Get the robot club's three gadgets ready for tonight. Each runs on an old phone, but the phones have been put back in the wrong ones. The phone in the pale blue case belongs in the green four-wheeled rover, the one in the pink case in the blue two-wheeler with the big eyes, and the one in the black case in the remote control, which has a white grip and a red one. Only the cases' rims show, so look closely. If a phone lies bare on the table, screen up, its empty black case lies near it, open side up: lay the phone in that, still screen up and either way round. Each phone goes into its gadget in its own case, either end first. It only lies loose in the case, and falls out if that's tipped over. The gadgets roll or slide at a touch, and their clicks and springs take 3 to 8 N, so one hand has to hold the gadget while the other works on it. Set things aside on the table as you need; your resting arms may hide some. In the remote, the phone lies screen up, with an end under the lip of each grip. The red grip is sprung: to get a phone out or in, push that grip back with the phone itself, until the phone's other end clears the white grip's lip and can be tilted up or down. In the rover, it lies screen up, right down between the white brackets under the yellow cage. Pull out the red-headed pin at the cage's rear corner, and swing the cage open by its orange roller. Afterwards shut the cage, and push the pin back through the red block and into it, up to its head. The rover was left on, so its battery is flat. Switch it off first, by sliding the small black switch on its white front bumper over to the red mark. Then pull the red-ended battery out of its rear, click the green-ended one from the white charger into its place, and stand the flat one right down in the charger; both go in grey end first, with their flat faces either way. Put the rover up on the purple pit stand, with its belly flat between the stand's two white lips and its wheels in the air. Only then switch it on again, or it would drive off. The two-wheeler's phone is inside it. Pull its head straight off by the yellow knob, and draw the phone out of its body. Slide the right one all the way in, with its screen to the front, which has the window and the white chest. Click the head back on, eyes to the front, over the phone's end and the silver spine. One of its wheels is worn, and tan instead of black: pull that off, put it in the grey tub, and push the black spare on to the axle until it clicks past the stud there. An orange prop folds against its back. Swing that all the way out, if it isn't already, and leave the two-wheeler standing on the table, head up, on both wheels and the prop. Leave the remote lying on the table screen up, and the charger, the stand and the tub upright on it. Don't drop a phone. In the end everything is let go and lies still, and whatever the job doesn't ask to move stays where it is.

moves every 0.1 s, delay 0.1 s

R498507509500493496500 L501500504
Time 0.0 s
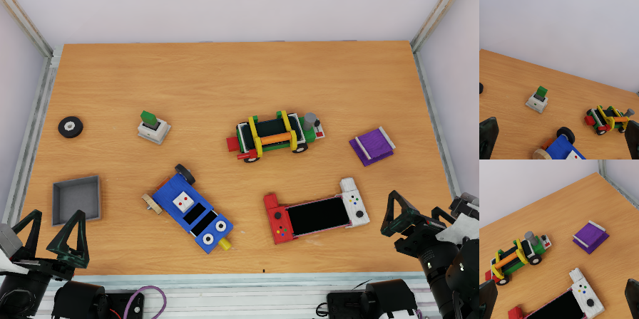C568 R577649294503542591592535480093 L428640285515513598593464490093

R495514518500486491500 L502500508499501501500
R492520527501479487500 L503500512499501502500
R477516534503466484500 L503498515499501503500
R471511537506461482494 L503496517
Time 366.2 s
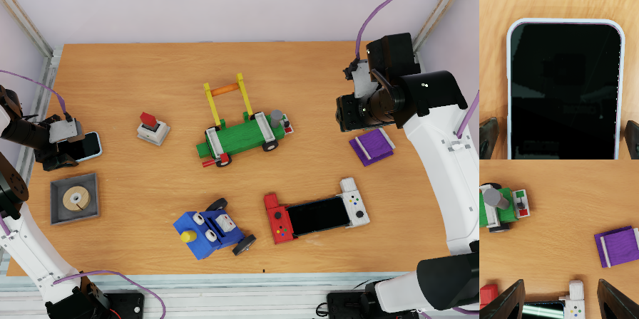C568 R558662344492591541598500518052 L387718349535593514535501406092

L500500500500500500469
L500500500500500500480
L499500500500500500487
L499500500500500500487
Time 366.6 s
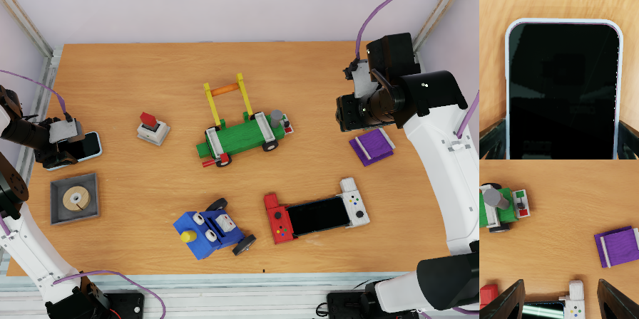C568 R558662344492591541598500518052 L387718348535593513535500406075

L499500500500500500487
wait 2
L500488500
L500475500
L505463500
L512454501
L527447500
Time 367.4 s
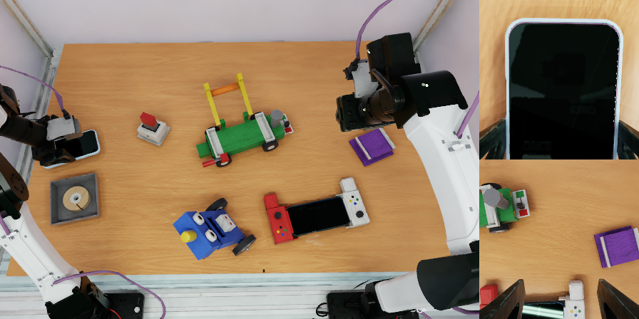C568 R558662344492591541598500518052 L387714349535593512535498406075

L540439501
L546433502504500501490
L546432503505499501490
L542441502504497500490
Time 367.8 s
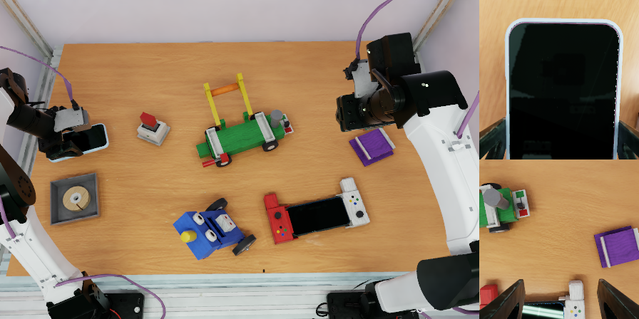C568 R558662344492591541598500518052 L401701350535593510532498405075

L539451501503496500490
L540460501503496499490
L543463501503496499490
L533467501504496500490
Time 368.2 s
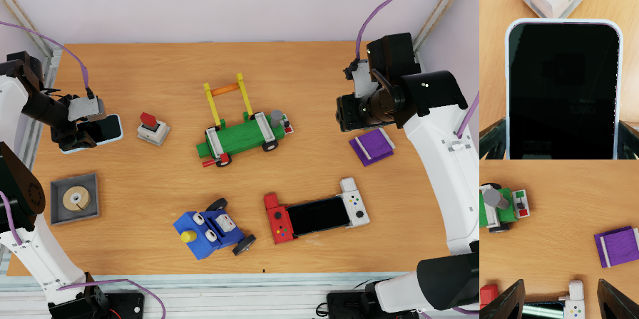C568 R558662344492591541598500518052 L412695350535593508532496405075

L534469501505496500490
L536471501505496500490
L533474501505497500490
L540477501505497499490
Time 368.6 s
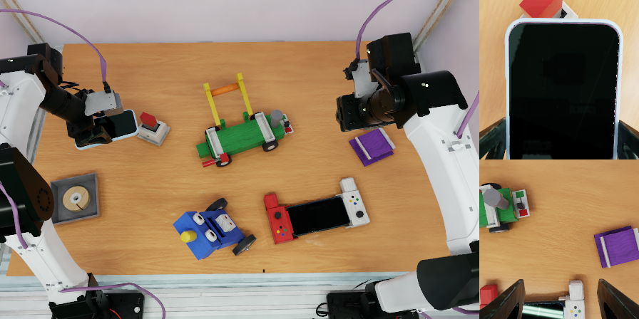C568 R558662344492591541598500518052 L423691351534594508533496406075

L542480502505497499490
L541482503505496499490
L544482505506497499490
L545483506507496499490
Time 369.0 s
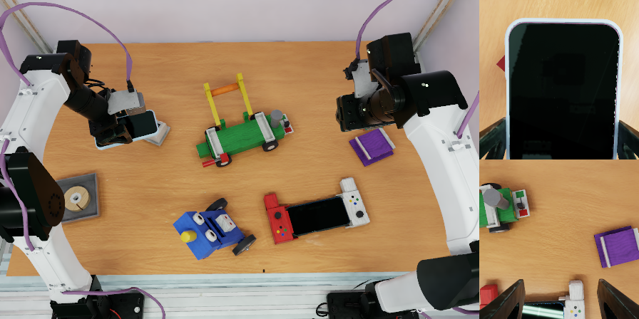C568 R558662344492591541598500518052 L436690350534594505532493405075

L546483507508496499490
L534483507508496499490
L534484508508496499490
L535485509508496499490
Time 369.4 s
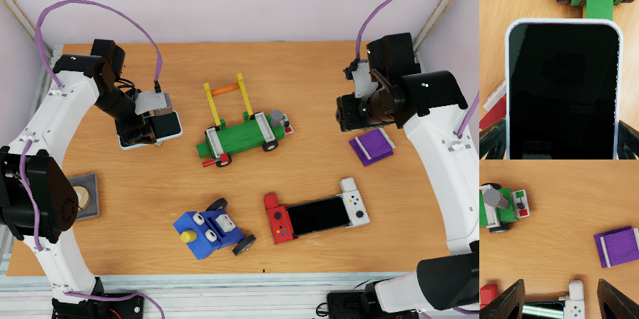C568 R558662344492591541598500518052 L449690350534594505531493405075

L542486510508496498490
L538486510508497498490
L541488511508497497490
L541489514508496497490
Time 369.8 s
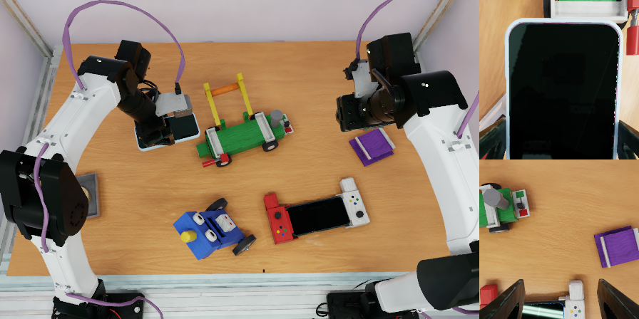C568 R558662344492591541598500518052 L461690349533594505532494405075

L540491517508496497490
L545494518508496497490
L548496516507497497490
L545495516507497497490
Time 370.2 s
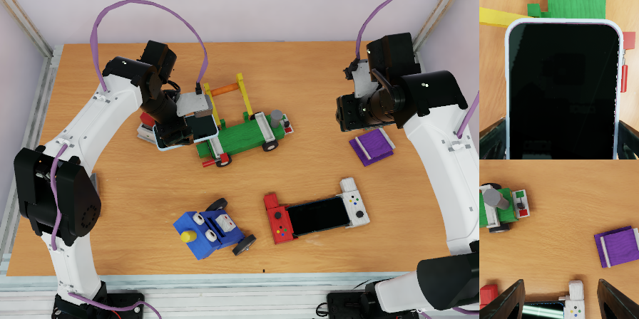C568 R558662344492591541598500518052 L474692350532595506532495405075

L547493516507497497490
L547492517507496496490
L545492517507496496490
L546493514506496496490
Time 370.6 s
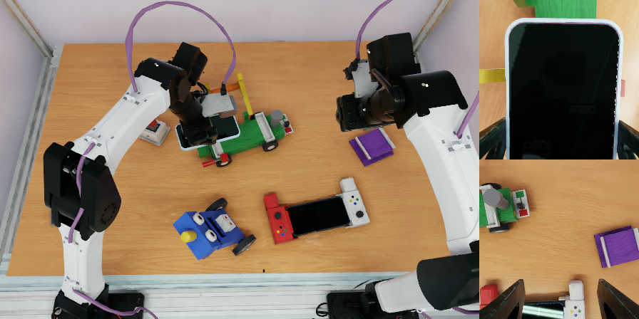C568 R558662344492591541598500518052 L485693351532595507532496405075

L544493513506497497490
L538492512506497497490
L528492510505497497490
L518494508504497497490
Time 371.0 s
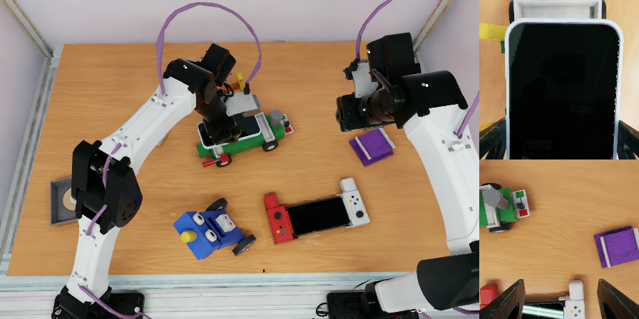C568 R558662344492591541598500518052 L498695353532594509532498405075

L512495509504497497490
L510497510505497497490
L511497510505498497490
L512497510506498496490
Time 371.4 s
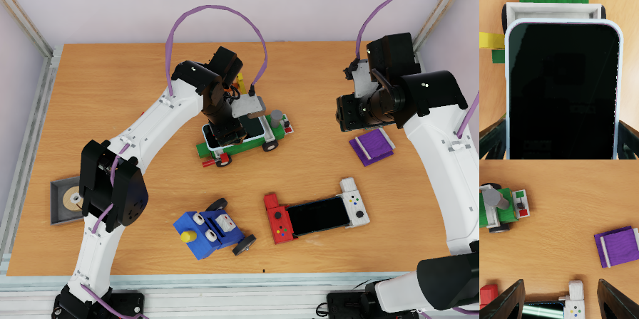C568 R558662344492591541598500518052 L498697353531595508534496406075

L512499511506499496490
L512500512506499496490
L511500511506499496490
L510502510505499496490
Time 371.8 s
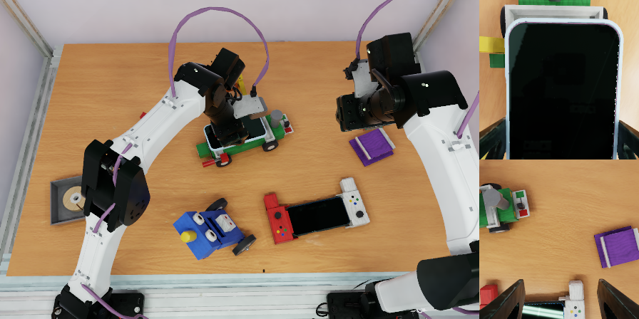C568 R558662344492591541598500518052 L499699353531595508534497406075

L510502509506499496490
L511503509506499496490
L511503509505499496490
L510498510506499496490
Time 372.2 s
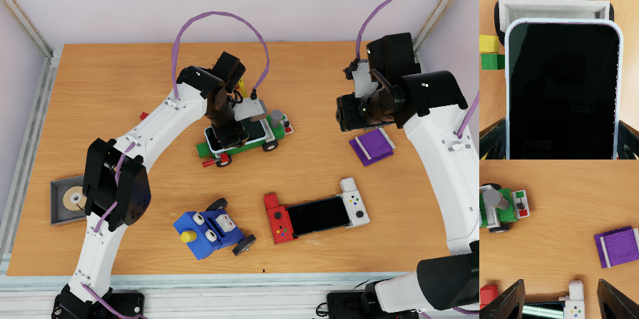C568 R558662344492591541598500518052 L500702353531595508534497406075

L510496510506499496490
L509494510506499496490
L509494509506499496490
L508494508505499496490
